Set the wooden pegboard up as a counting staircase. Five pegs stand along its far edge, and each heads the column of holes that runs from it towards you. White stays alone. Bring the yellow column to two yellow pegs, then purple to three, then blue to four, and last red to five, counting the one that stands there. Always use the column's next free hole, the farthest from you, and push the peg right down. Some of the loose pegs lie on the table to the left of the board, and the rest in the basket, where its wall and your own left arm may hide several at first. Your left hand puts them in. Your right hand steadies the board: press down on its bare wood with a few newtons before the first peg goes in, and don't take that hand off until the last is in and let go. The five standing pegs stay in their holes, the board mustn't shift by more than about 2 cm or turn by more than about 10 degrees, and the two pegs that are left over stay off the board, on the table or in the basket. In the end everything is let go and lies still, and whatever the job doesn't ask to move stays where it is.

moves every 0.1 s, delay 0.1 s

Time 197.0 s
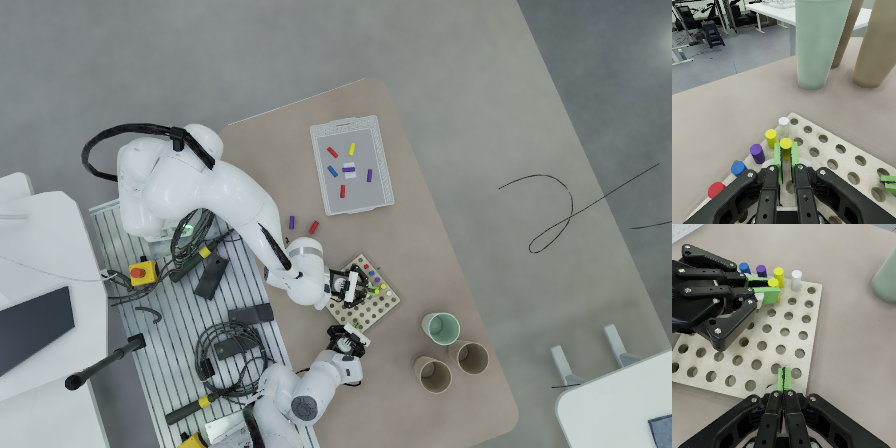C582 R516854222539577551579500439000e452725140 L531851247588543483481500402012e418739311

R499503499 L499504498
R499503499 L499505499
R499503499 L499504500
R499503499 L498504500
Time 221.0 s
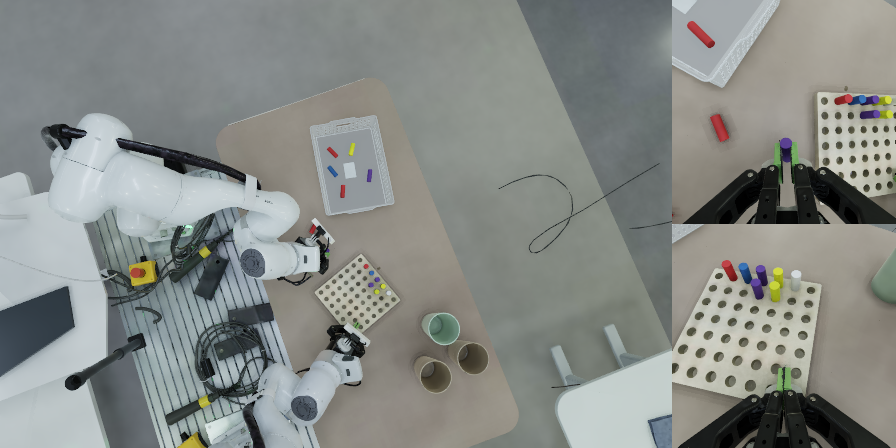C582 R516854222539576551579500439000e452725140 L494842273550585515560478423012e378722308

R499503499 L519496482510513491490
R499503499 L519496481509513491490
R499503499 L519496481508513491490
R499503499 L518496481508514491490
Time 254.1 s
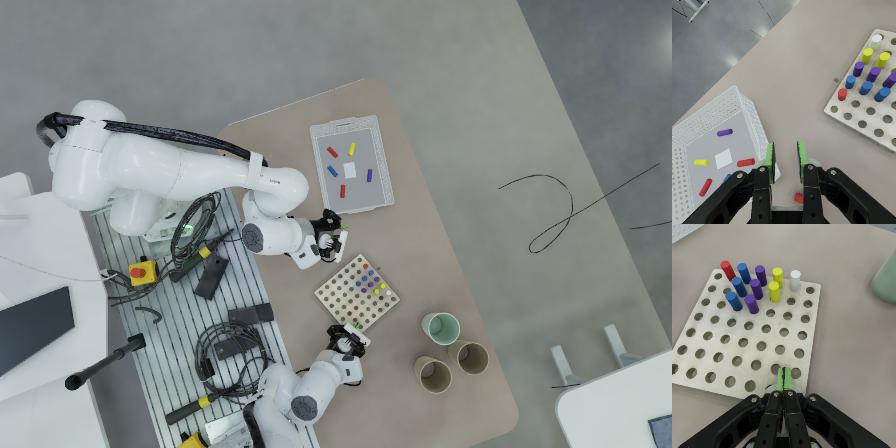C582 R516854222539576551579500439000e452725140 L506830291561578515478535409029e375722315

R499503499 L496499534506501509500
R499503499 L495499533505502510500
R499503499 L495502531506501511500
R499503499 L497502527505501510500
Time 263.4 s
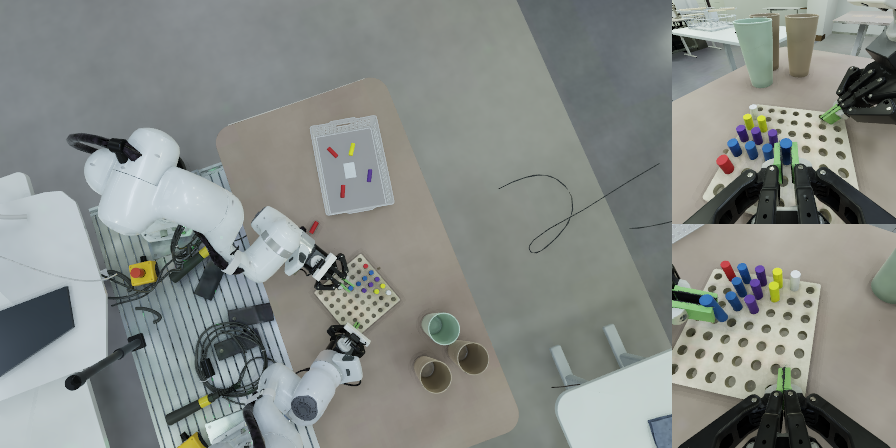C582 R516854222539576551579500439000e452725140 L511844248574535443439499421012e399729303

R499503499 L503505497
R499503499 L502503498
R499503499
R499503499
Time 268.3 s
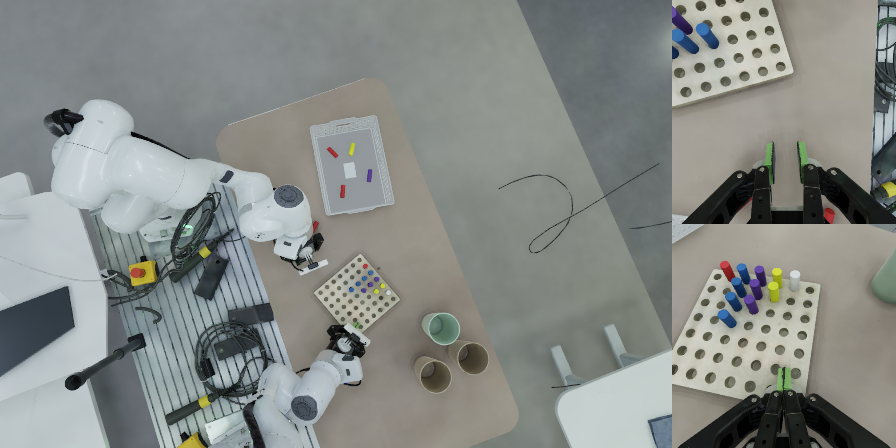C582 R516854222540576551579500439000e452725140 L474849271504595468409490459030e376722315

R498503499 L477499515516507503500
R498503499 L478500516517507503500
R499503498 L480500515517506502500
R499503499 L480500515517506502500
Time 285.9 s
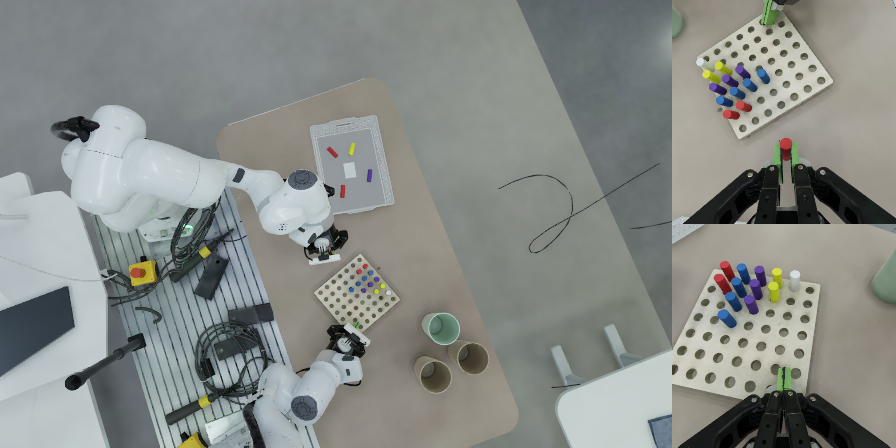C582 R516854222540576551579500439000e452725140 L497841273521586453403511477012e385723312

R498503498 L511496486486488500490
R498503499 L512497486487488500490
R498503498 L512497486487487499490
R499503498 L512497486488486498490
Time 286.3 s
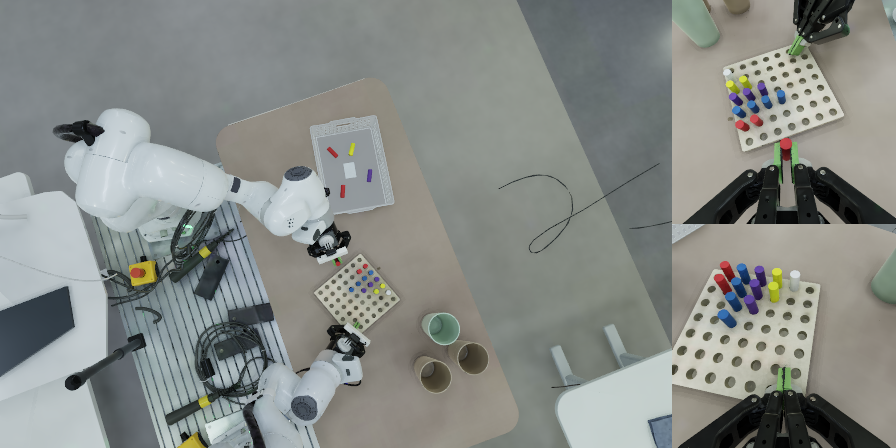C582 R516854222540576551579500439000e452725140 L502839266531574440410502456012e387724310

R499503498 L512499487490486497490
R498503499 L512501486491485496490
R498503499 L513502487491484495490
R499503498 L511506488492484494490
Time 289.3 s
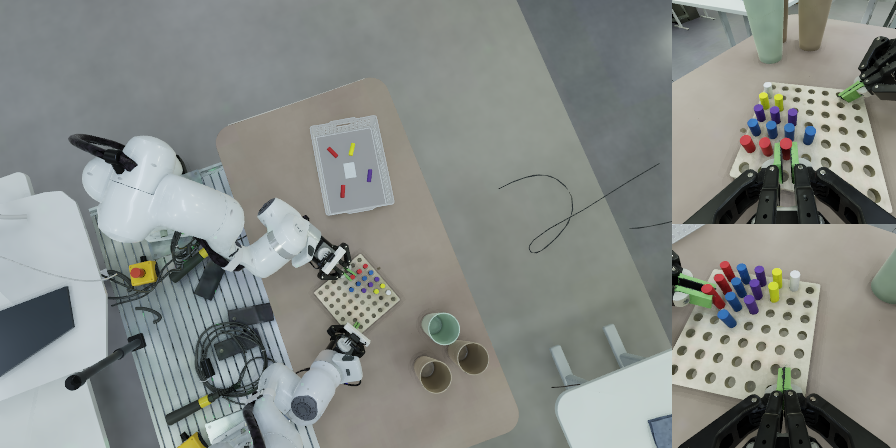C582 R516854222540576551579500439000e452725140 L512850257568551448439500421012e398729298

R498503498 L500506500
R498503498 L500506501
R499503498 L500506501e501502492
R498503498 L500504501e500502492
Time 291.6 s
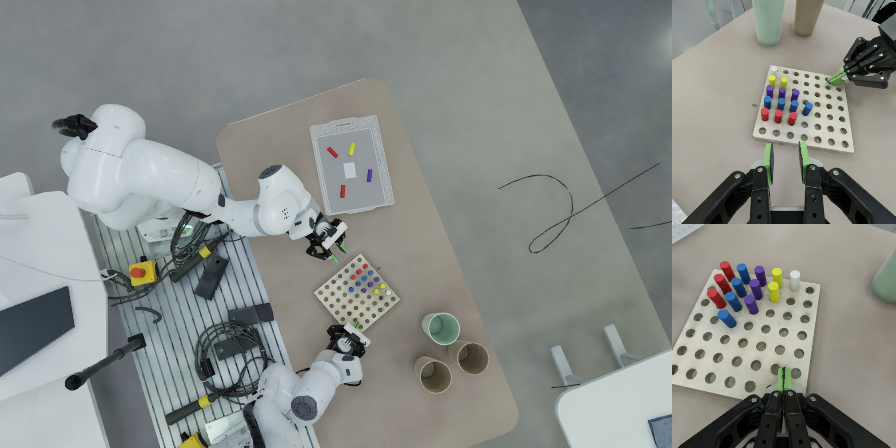C582 R516854222540576551579500439000e452725140 L503837273551564443435486425033e384723314

R498503498 L498492535503507511500
R498503498 L498493536504506509500
R498503498 L497497534505506508500
R498503498 L497500532506506509500
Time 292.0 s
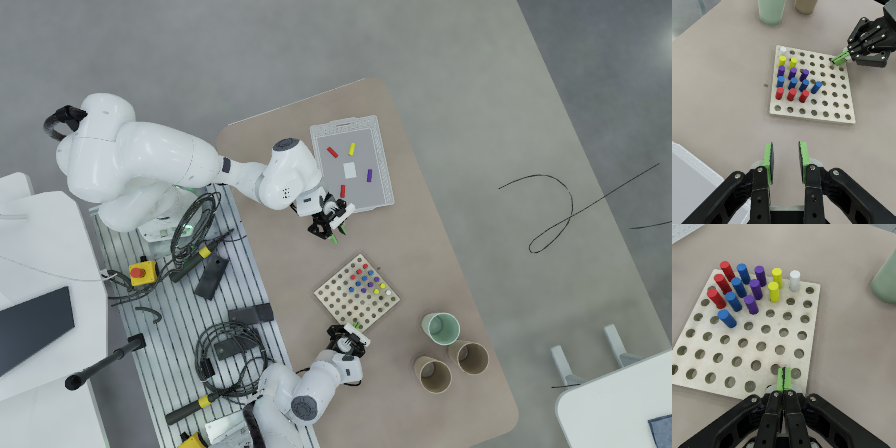C582 R516854222540576551579500439000e452725140 L502835289536574443431480431033e382723319

R498503498 L499500535507506509500
R499503498 L500500536508506508500
R498503498 L499502532507506507500
R498503498 L499502532508505507500
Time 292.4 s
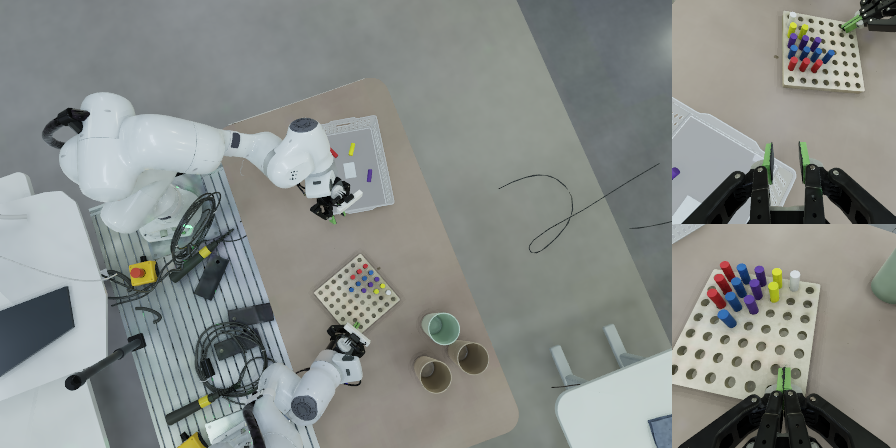C582 R516854222540576551579500439000e452725140 L501836304522583449427479435033e385723319

R498503498 L499503534510505507500
R498503498 L499502529509505506500
R498503498 L498503529509505506500
R498503498 L498505532511505507500
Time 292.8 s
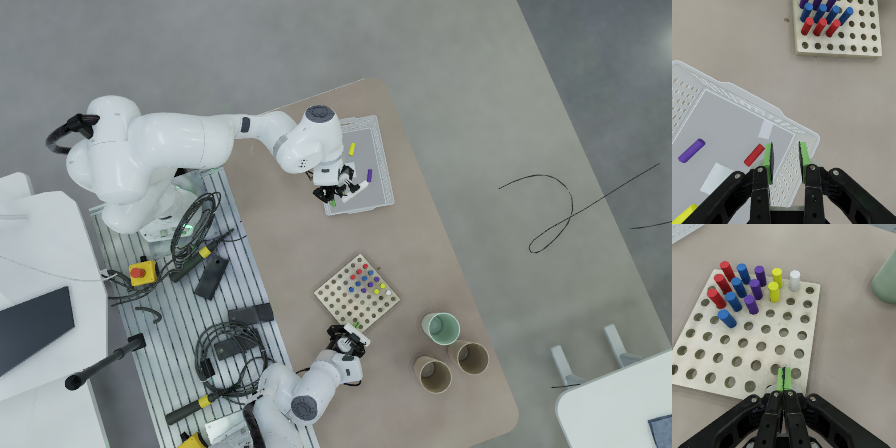C582 R516854222540576551579500439000e452725140 L501837315512590458424481437033e389724318

R498503498 L499503527509503506500
R498503498 L500503526510503505500
R498503498 L498506531513505506500
R498503498 L499504523509503505500
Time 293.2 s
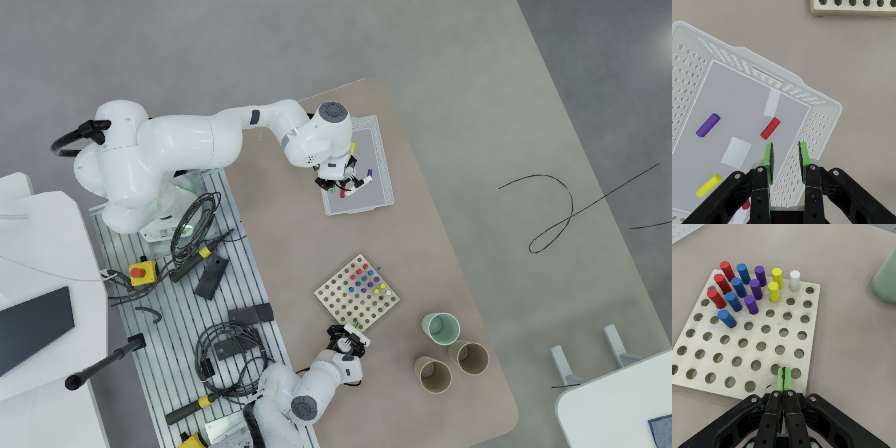C582 R516854222540576551579500439000e452725140 L500840329500597476422485440033e394726315

R498503498 L500503521509502505500
R499503498 L498506528513504505500
R499503498 L498510532516504507500
R498503499 L500510527515504507500
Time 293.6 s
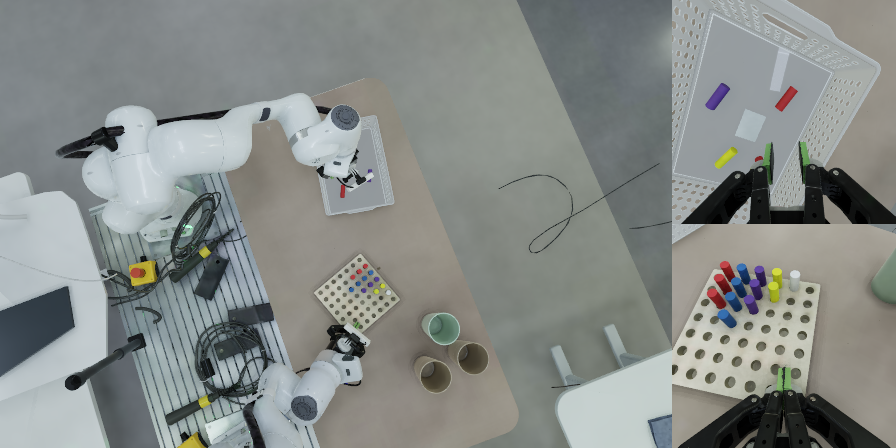C582 R516854222540576551579500439000e452725140 L499842338493599490420489441033e399728313

R498503498 L500510525516504507500
R498503498 L499509523515503506500
R498503498 L499504513509501504500
R499503498 L499503512509501504500
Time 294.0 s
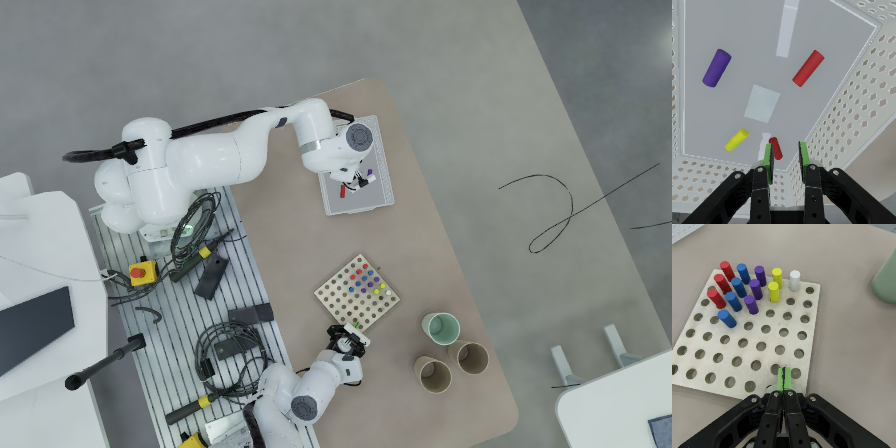C582 R516854222540576551579500439000e452725140 L499847348484598512418493443033e406732308

R499503498 L499503514511502504500
R498503498 L500506511510502504500e509506495
R498503499 L500506508509501503500e508505496
R498503498 L499502510509501503500
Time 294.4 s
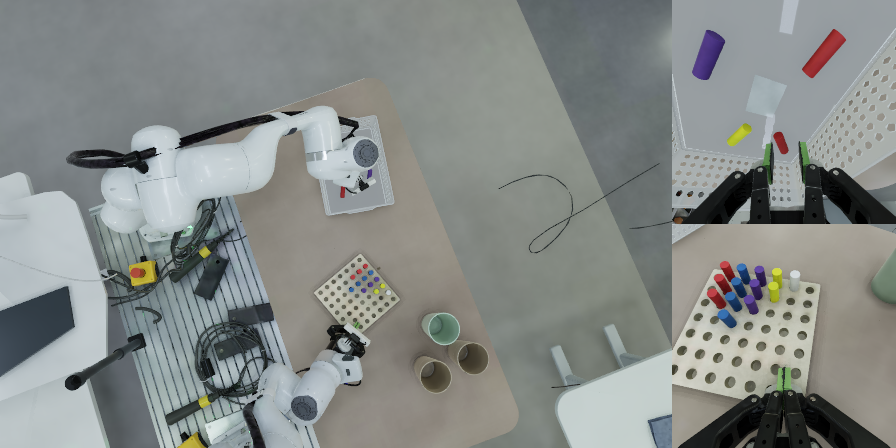C582 R516854222540576551579500439000e452725140 L499850353478594527417497444033e410734304

R499503498 L499502507509501504500
R498503498 L500503504507501503500
R498503499 L500504505507501503500
R498503498 L499504504507500502500
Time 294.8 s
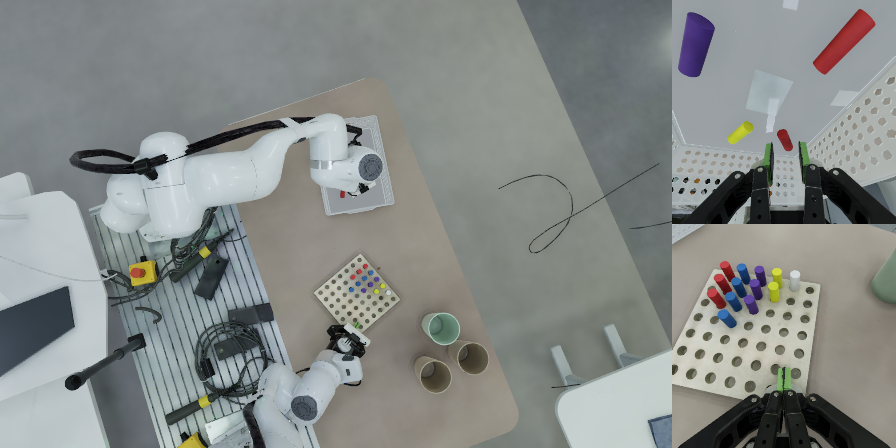C582 R516854222540576551579500439000e452725140 L499851355475589538416499446033e413737302

R498503498 L499504502506500502500
R498503498
R498503498 L499498502
R498503498 L499497502
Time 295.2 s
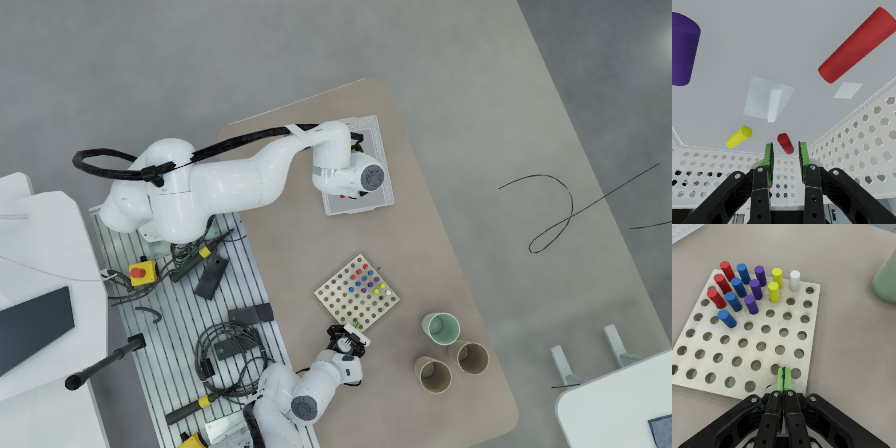C582 R516854222540576551579500439000e452725140 L498853355473587542416500446033e414738300

R499503498 L499498500
R498503498
R498503498
R498503498
R498503498
R499503498
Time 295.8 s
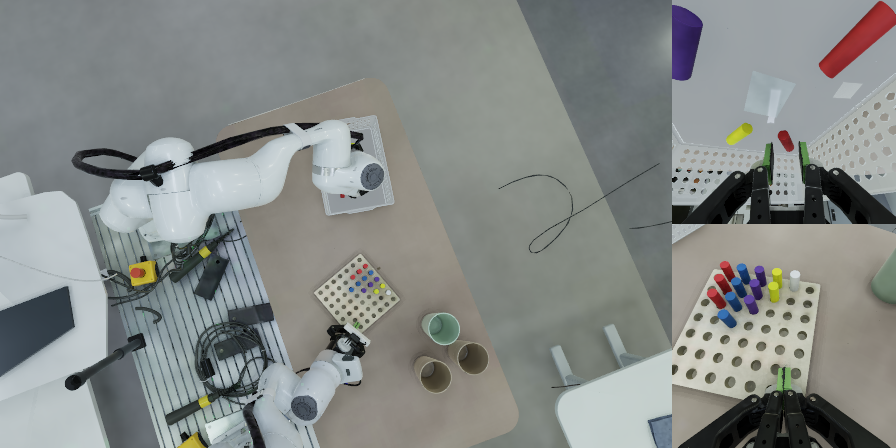C582 R516854222540576551579500439000e452725140 L498852355473587542416500446033e414738300

R498503498
R498503499 L499505503
R499503498 L499509505
R499503498 L500511505
R498503499 L501509503
R498503499 L501505500
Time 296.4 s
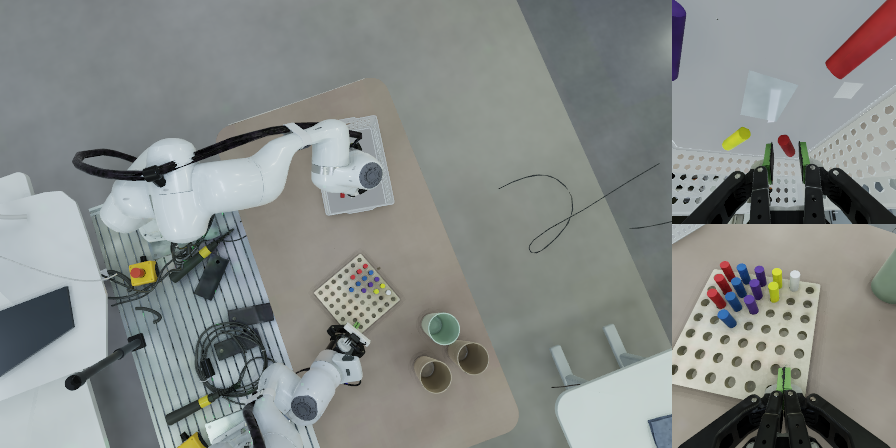C582 R516854222540576551579500439000e452725140 L497855357473586543416500446033e415739300

R499503498 L501503501
R499503498 L501502501499500500468
R498503499 L501503500499500500468
R498503499 L501501500500500500471
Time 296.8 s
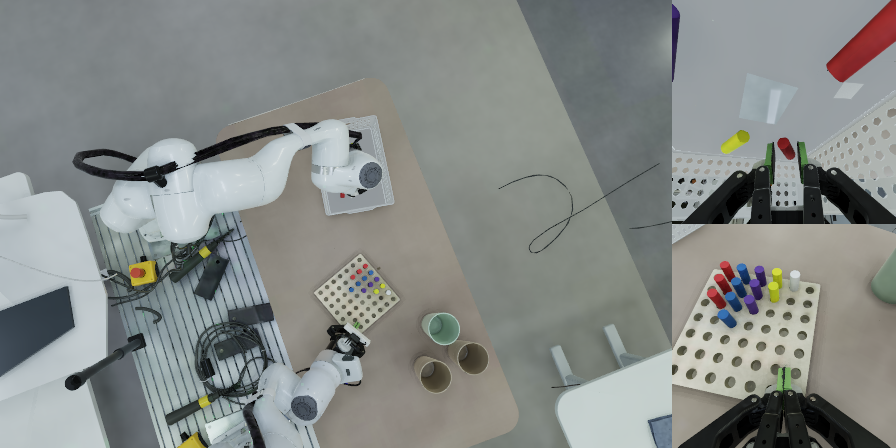C582 R516854222540576551579500439000e452725140 L497856357473587542416500446020e415739300

R499503498 L501500500500500500481
R498503498 L502492498498500499489
R498503499 L504483496495499499489
R498503498 L503474484488498497489
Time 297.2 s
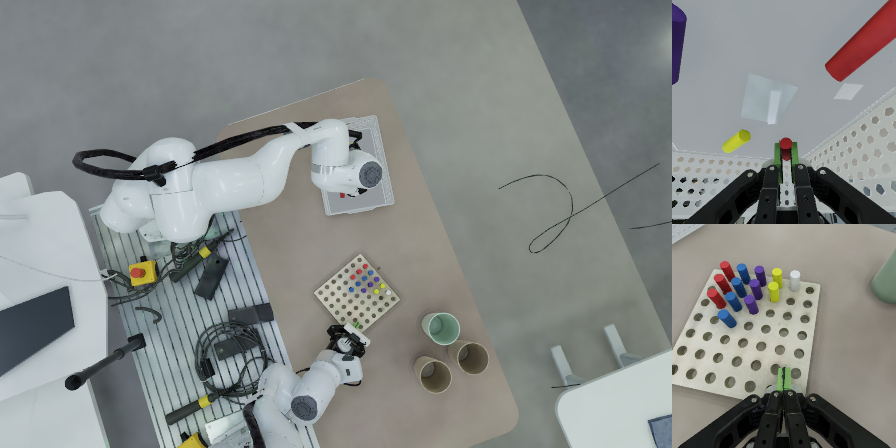C582 R516854222540576551579500439000e452725140 L498853356474588539416499446012e413737302

R499503498 L502472475484498496490
R498503498 L500476467482498495490
R498503498 L499480465482498496490
R499503498 L500486465483498496490
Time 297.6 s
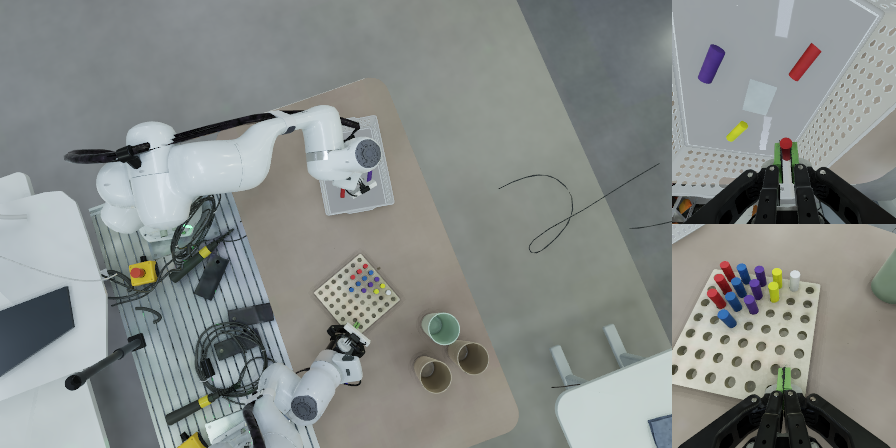C582 R516854222540576551579500439000e452725140 L499842343479597515417491444012e405731307

R498503498 L501488466485497496490
R498503499 L500493476490498497490
R498503498 L500493475489498497490
R498503498 L500492469486497496490
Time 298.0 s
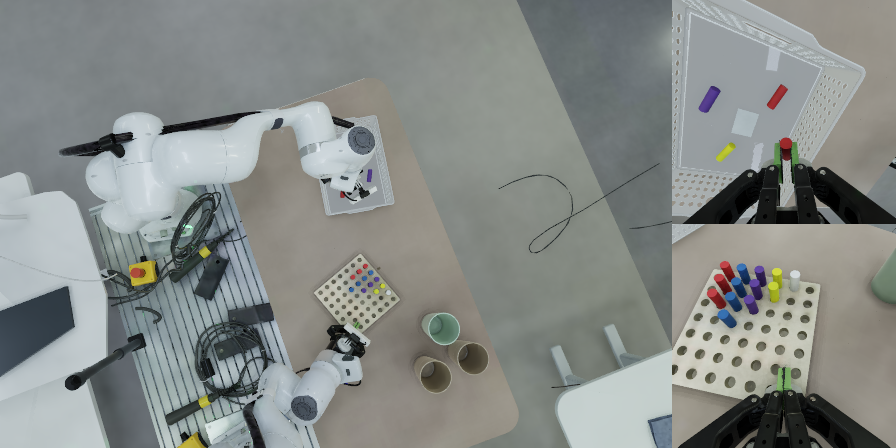C582 R516854222540576551579500439000e452725140 L499838331484599497419485444012e399728311

R498503498 L500493474488498497490
R499503498 L500494476489497497490
R499503498 L501494469487496497490
R498503499 L501494473489497497490
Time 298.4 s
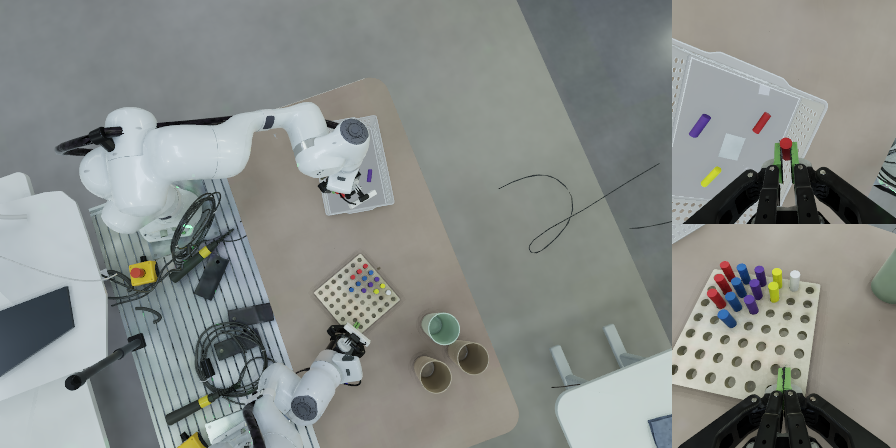C582 R516854222540576551579500439000e452725140 L499834318489597477420478444012e396727313

R498503499 L500495475490497496490
R499503498 L502495470487496496490
R499503498 L500495473489497496490
R498503498 L501495476490497496490
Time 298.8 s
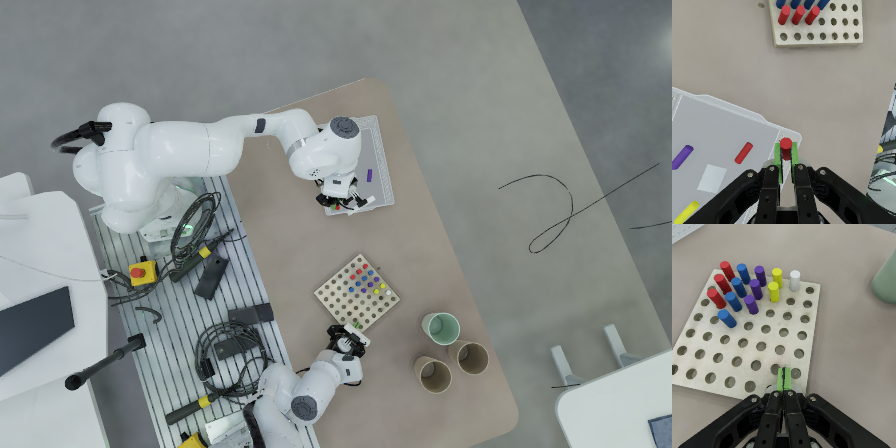C582 R516854222540576551579500439000e452725140 L499832307495592462422473444012e392725315

R498503499 L501494468487495496490
R498503498 L501496473489496497490
R499503498 L502498475490496496490
R498503498 L502495469488494495490
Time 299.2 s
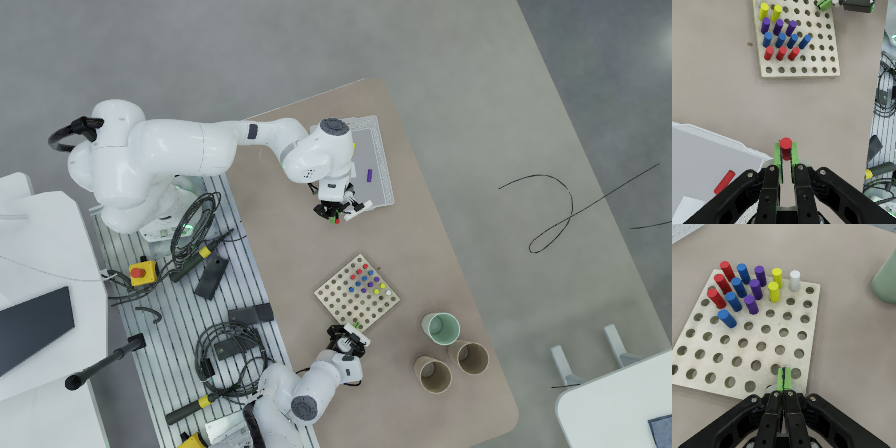C582 R516854222540576551579500439000e452725140 L499829296502585447424467444012e389724316

R498503499 L500497473490495496490
R498503498 L500499475491495496490
R498503498 L503497469488493495490
R498503498 L501499473490494495490
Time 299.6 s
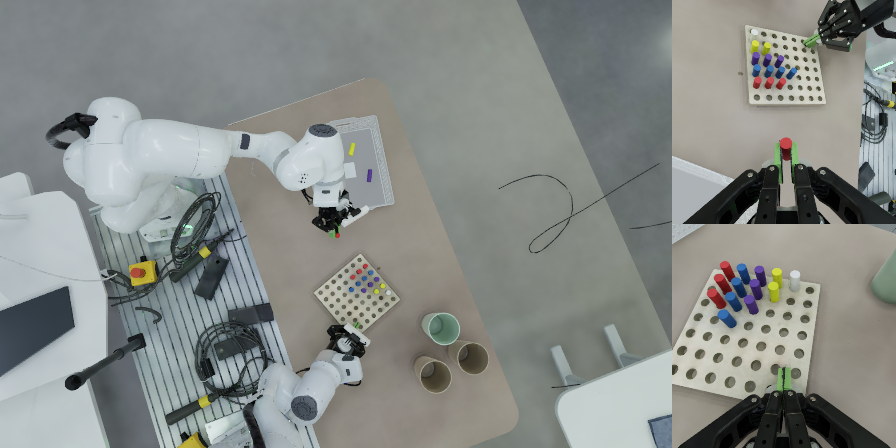C582 R516854222540576551579500439000e452725140 L499828283512574434426463444012e386724317

R498503498 L501502475492493495490
R498503498 L503499471490491494490
R498503498 L501502474492493494490
R498503498 L501508477495491492490
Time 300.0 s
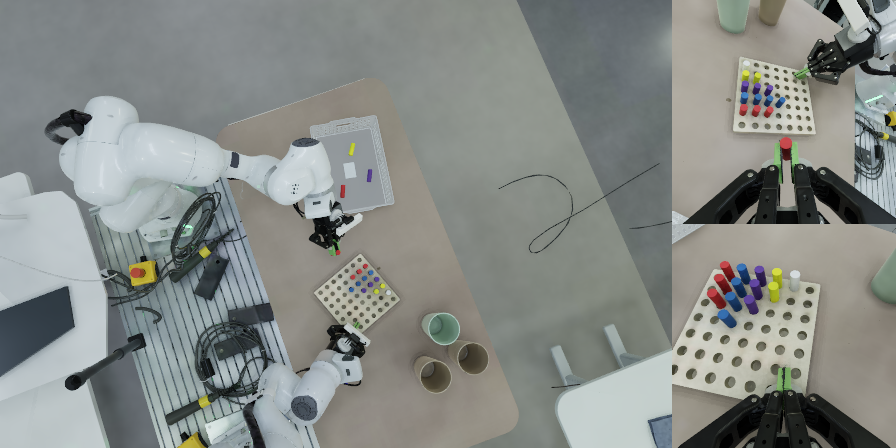C582 R516854222540576551579500439000e452725140 L499829271524565428429461441012e383723317

R498503498 L504507474494488490490
R499503498 L501515468498487487490
R498503498 L504516472502487486490
R498503499 L510516481505488485490
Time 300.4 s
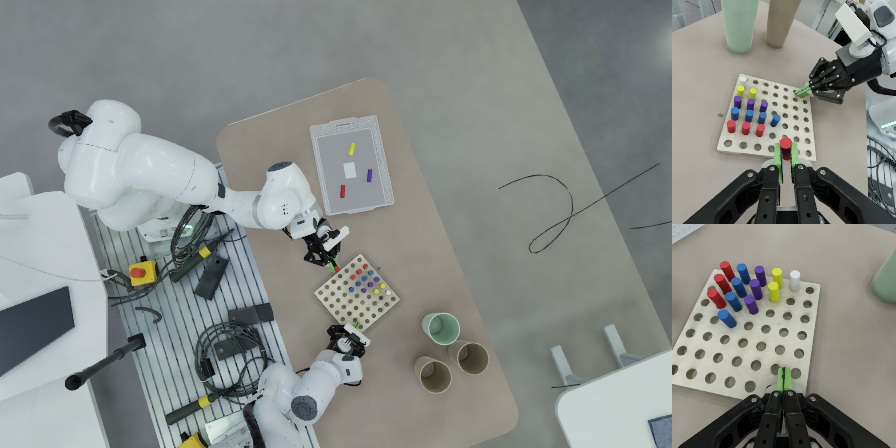C582 R516854222540576551579500439000e452725140 L500832260547556431434471431012e383723313

R498503498 L511519485507490486490
R499503498 L509512493504494492490
R498503498 L510509496505496492490
R498503498 L509509500507496490490
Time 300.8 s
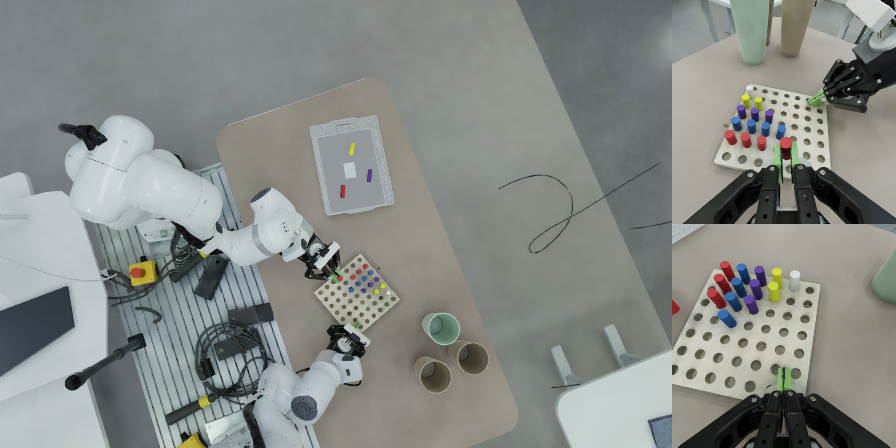C582 R516854222540576551579500439000e452725140 L503838256561553440437487424012e387724307

R498503498 L509513497507495491490
R498503498 L507511494504497495490
R498503498 L507507498502498497490
R498503498 L505506499
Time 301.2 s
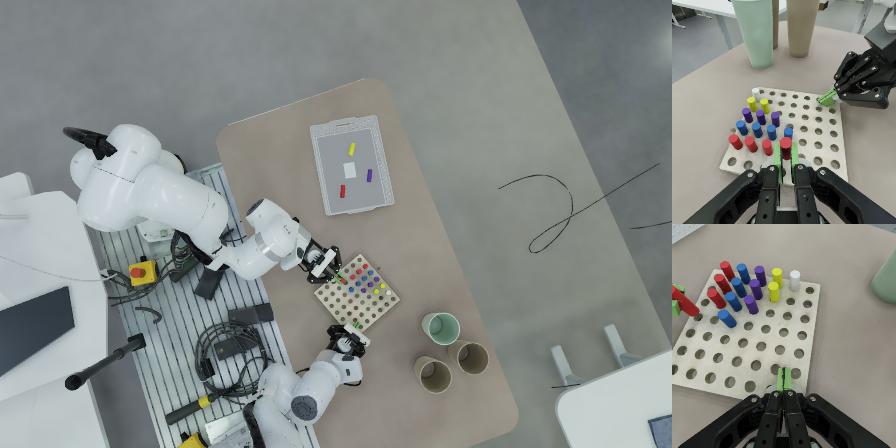C582 R516854222540576551579500439000e452725140 L506842254568551447439498421012e390726303

R498503498 L505507499501499498490
R498503498 L505506498
R499503498 L505506498
R499503498 L505505498
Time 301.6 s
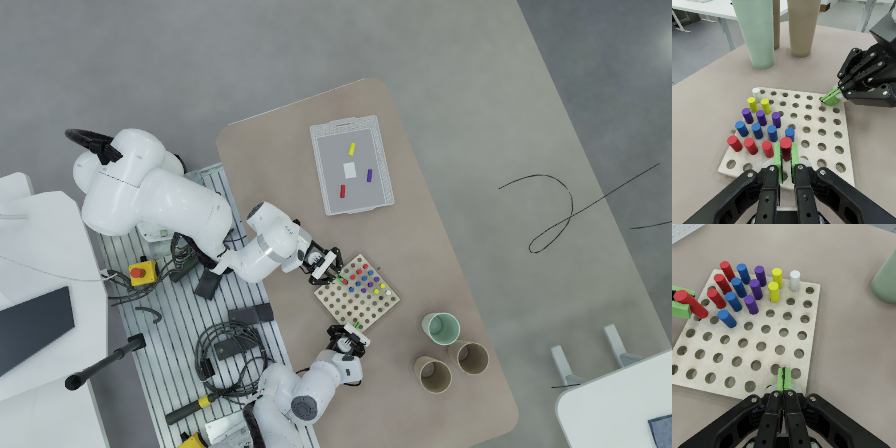C582 R516854222540576551579500439000e452725140 L507844253569550447440500420012e392726301

R498503499 L503503499
R498503499 L502502500
R498503498
R499503498
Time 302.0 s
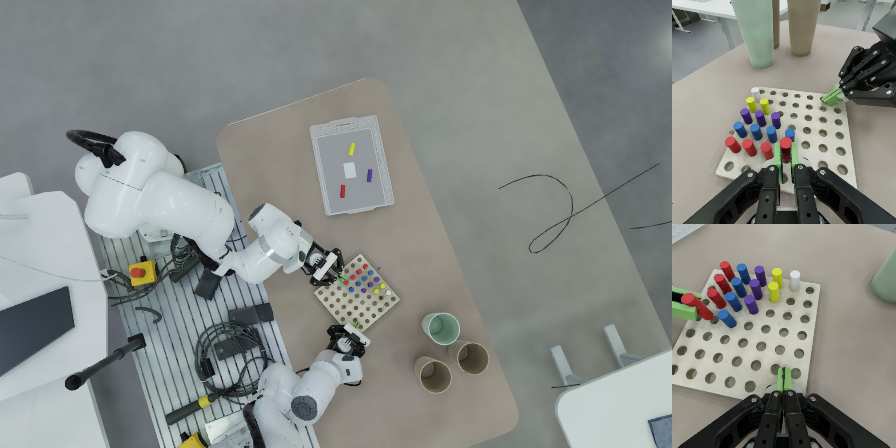C582 R516854222540576551579500439000e452725140 L507845253569550448440500420012e393727300

R498503498
R498503498
R498503498
R498503498
R498503498
R499503498
R498503498 L500501500
R498503499 L499503500
R498503498 L500506500
R499503498 L500507501
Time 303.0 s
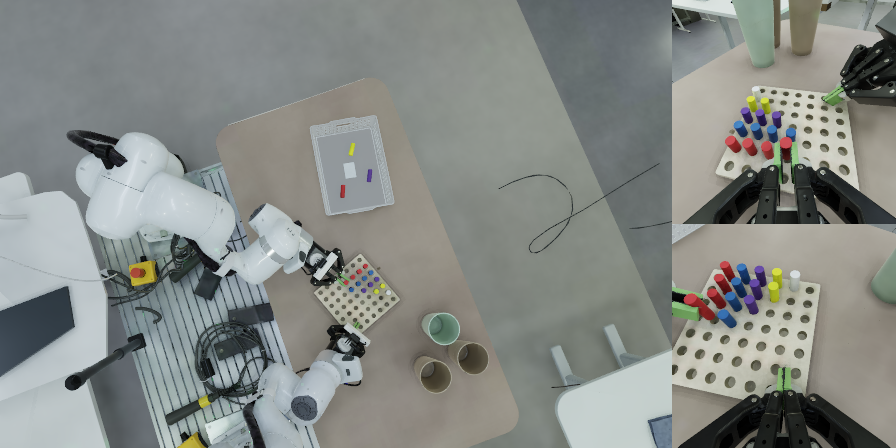C582 R516854222540576551579500439000e452725140 L508847253569550448440500420012e394727300

R499503498 L500506501
R498503498 L499504500
R498503499 L499504500
R498503498 L499506500
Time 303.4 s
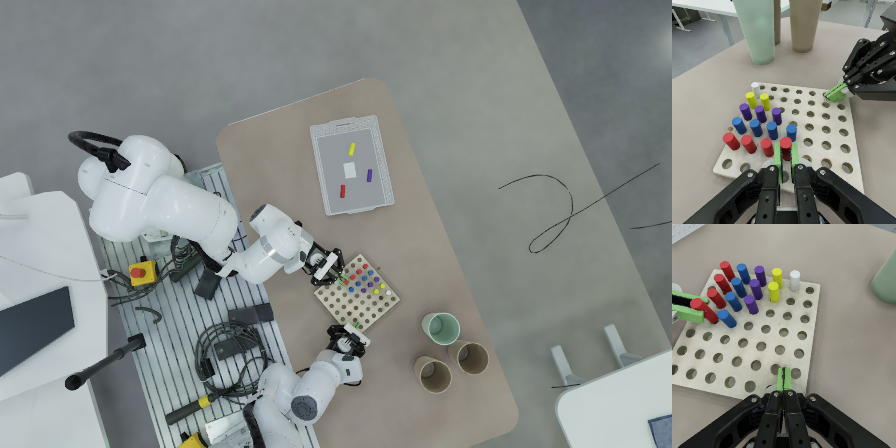C582 R516854222540576551579500439000e452725140 L508849253569550448440500420012e395728298

R499503498 L500507500
R498503498 L500506500
R498503498 L499506500e500502491
R498503498 L499506501e500502490
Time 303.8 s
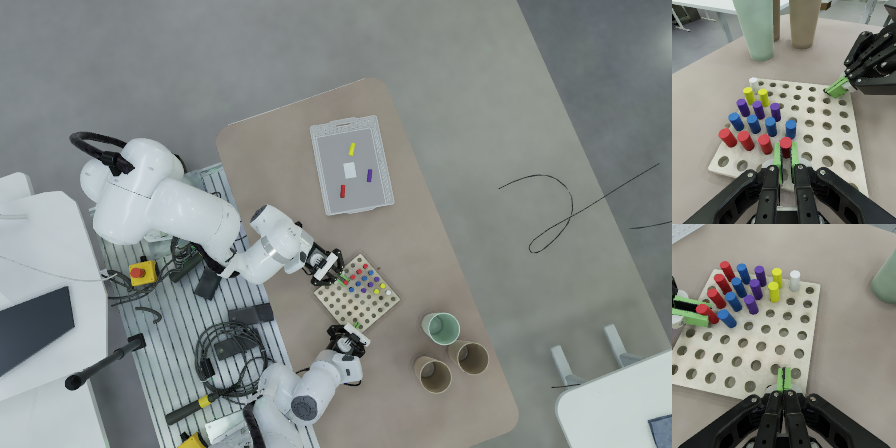C582 R516854222540576551579500439000e452725140 L508851253569550448440500420012e396729297

R498503498 L498506499
R498503498 L499504501
R498503498 L499504502
R498503498 L499504502
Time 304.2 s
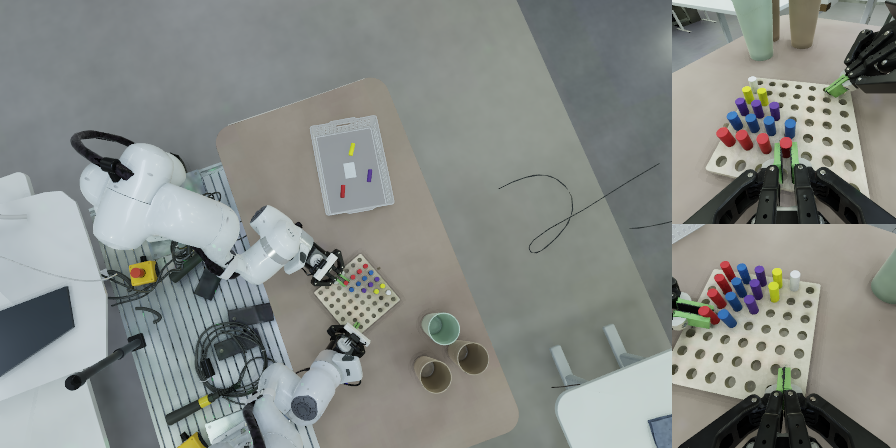C582 R516854222540576551579500439000e452725140 L508852253570549448440500420012e396729295

R498503498 L499503502
R498503498 L499504502
R498503498 L499504502
R498503498 L498503502
R498503498 L498503502
R498503498 L498502502501500501514
R498503498 L498500502501500501506
R498503498 L493495506501501502506
R498503498 L489487507501503503500
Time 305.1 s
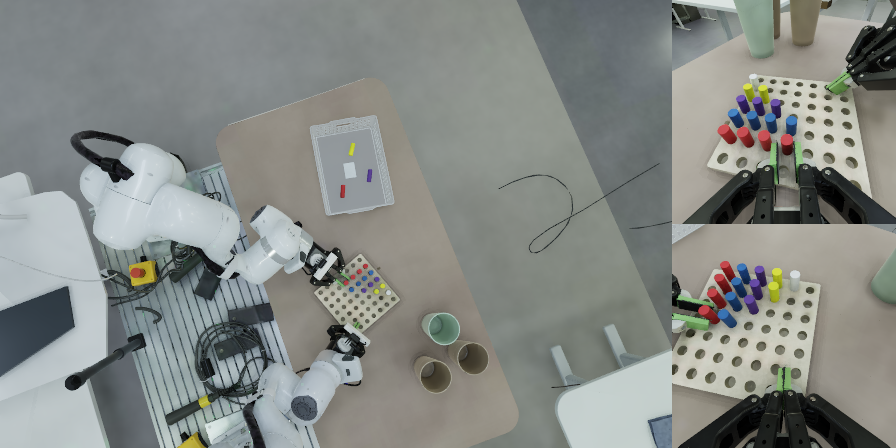C582 R516854222540576551579500439000e452725140 L507852254569551448440500420017e394728297

R498503498 L486479516503507508511
R498503498 L488475521504511511511
R498503498 L494482516503508507507
R498503498 L496488516503507507500
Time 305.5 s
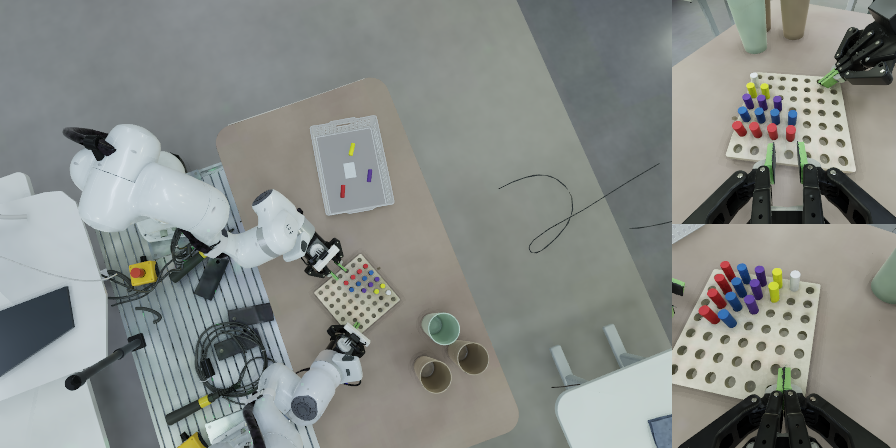C582 R516854222540576551579500439000e452725140 L503843261557560444431497427029e389725305

R498503498 L498494511503505506500
R498503498 L502486520504507507500
R498503498 L499489515503506504500
R498503498 L500489522504508507500
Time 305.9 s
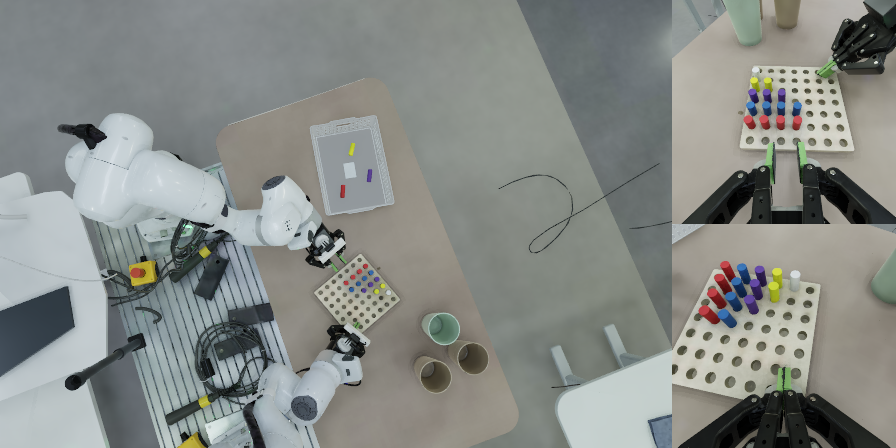C582 R516854222540576551579500439000e452725140 L503840267547568443426495433028e387724310

R498503498 L501488527506511508500
R498503498 L502489524505508507500
R498503498 L502489524505507506500
R498503498 L500493524509510507500
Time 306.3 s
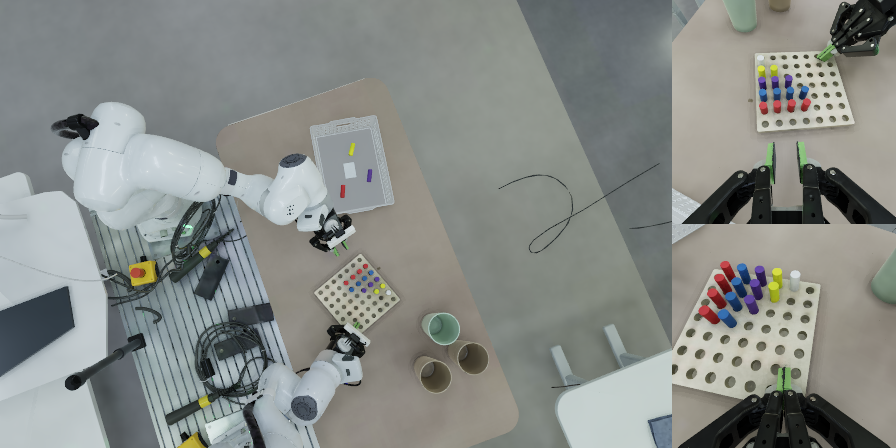C582 R516854222540576551579500439000e452725140 L503837277533575443418493443028e385723314

R498503498 L503492524507507506500
R498503498 L503492527506507505500
R498503498 L502498527510509505500
R498503498 L504496524508507505500
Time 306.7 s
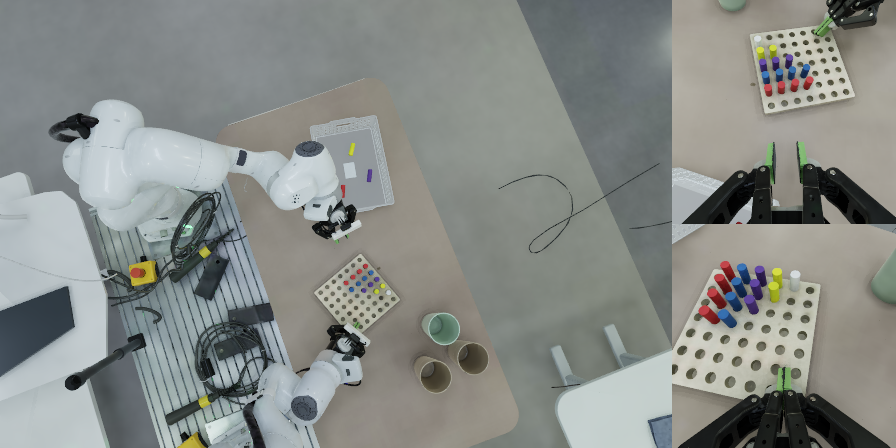C582 R516854222540576551579500439000e452725140 L504835289519585450412492453028e387724315

R498503498 L504495525507507505500
R498503498 L502501529510509505500
R498503498 L504499525509506505500
R498503498 L504499523509506505500
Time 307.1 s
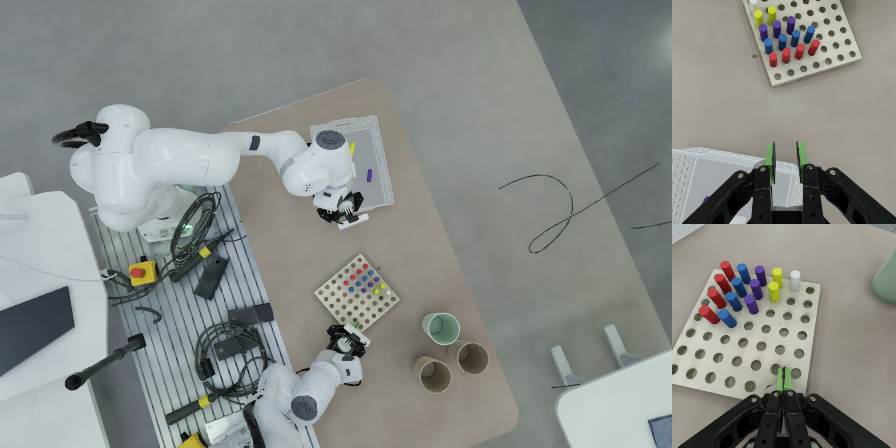C582 R516854222540576551579500439000e452725140 L506834300508591459408491461028e392726312

R498503498 L502504528512509505500
R498503498 L505507535514509506500
R498503498 L505507530514509506500
R498503498 L503510526515509505500
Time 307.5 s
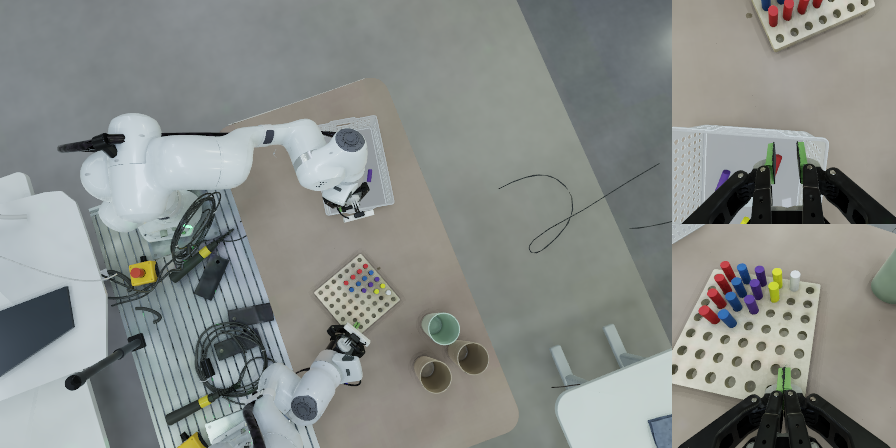C582 R516854222540576551579500439000e452725140 L507838312496597477405490472028e399728308

R498503498 L503509524515508505500
R498503498 L502504514508504503500
R498503498 L501504510508504503500
R498503498 L499506511510506504500
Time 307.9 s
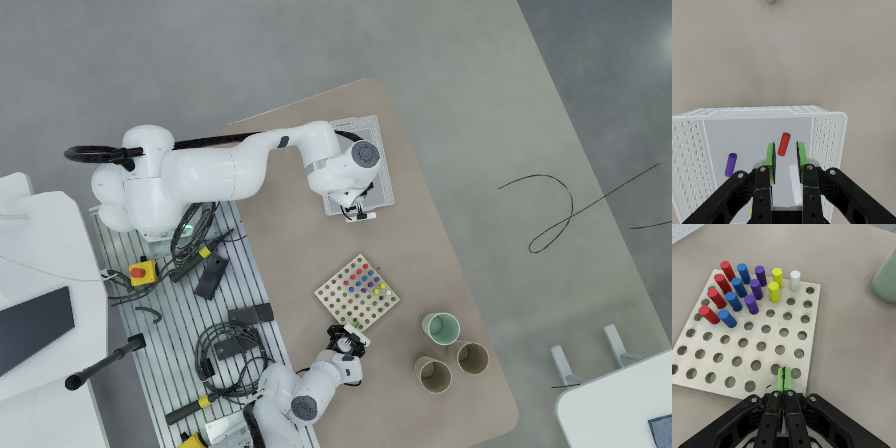C582 R516854222540576551579500439000e452725140 L507841319489599494403488479028e405732303

R498503498 L500507509510505504500
R498503498 L501507505508503503500
R498503498 L499505505507503502500
R498503498 L498505503507503502500
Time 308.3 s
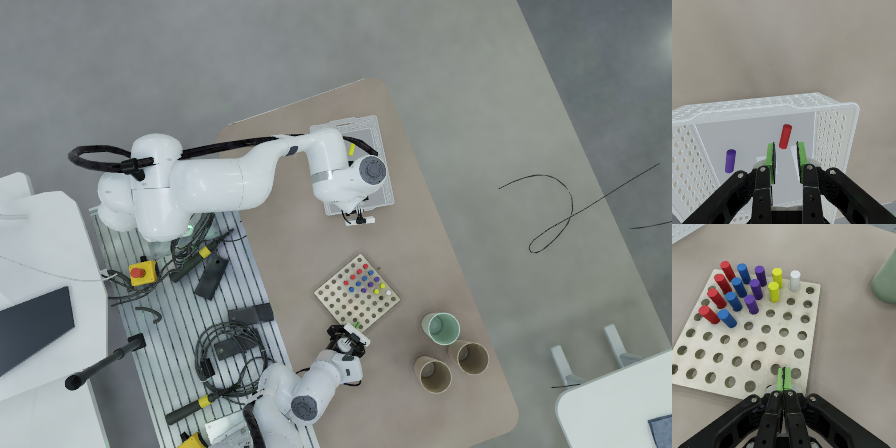C582 R516854222540576551579500439000e452725140 L507845322483598508403485483028e408734300

R498503498 L499505501507503502500
R498503498 L500505502504502501500
R498503498 L500505502
R498503498 L500503503
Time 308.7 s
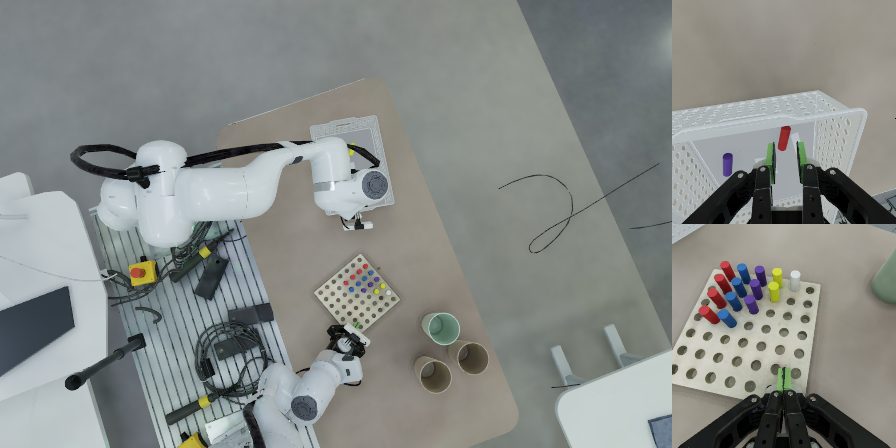C582 R516854222540576551579500439000e452725140 L506848322482597514402484485028e409735297

R498503498 L500502501
R498503498
R498503498
R498503498
R498503498
R498503498
R498503498
R498503498
R498503498
R498503498
R498503498 L499506501508501501500
R498503498 L498512503516502502500
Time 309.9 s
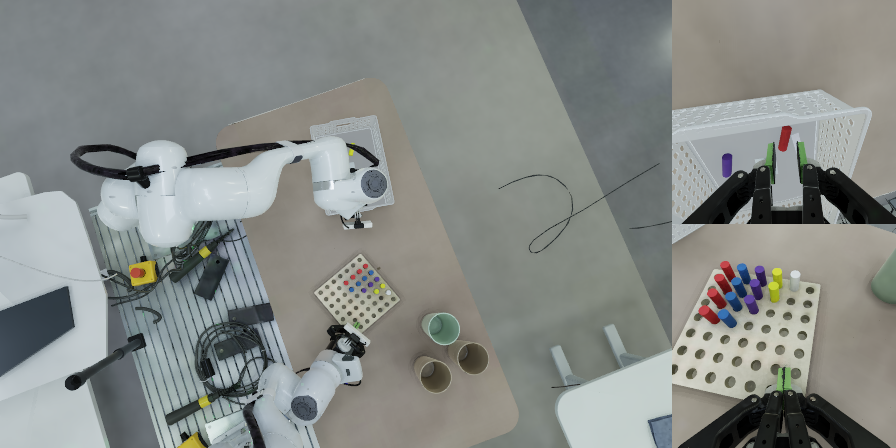C582 R516854222540576551579500439000e452725140 L506849323482597515402484485028e409736296

R498503498 L499516501520503503500
R498503498 L499514502518503502500
R498503498 L500507505510501501500
R498503498 L499504504
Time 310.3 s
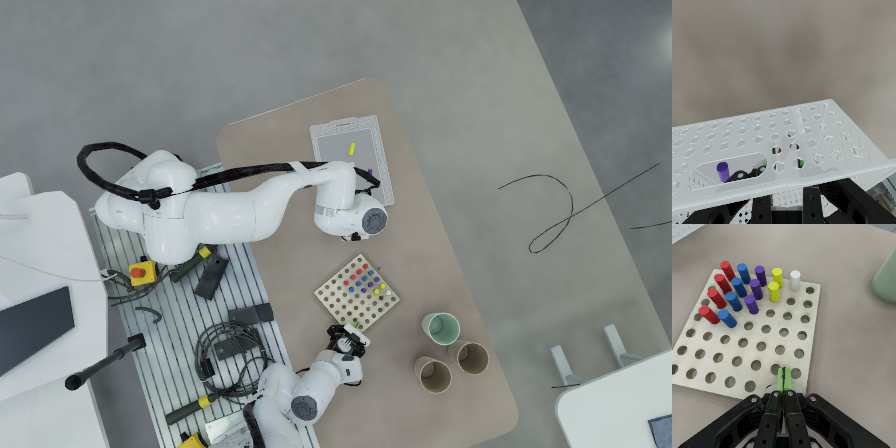C582 R516854222540576551579500439000e452725140 L505855323479589540402484486028e412740288

R498503498 L500502504
R498503498 L500502502
R498503498 L500501499500500500473
R498503498 L500501500501500500473
